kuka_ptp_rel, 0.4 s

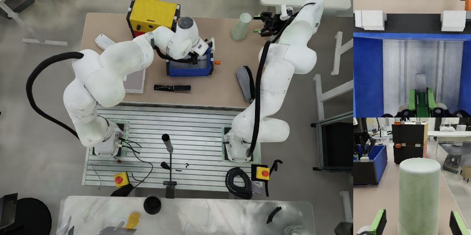R joints -5 51 -32 -81 87 61 -133, 643 -444 111, 3 99 -10, 100 -3 0, 81. L joints -62 19 14 -108 -14 137 43, 423 -110 69, 4 -20 -98, -99 -16 -1, 13. Camera -173 -29 1164, 22 1 -98, 4 -100 0

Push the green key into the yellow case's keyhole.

R: GRIP(80.8)
L: PTP_REL {A1 0.99, A2 -4.00, A3 1.78, A4 1.60, A5 1.91, A6 -5.13, A7 -2.52}
L: GRIP(0.0)
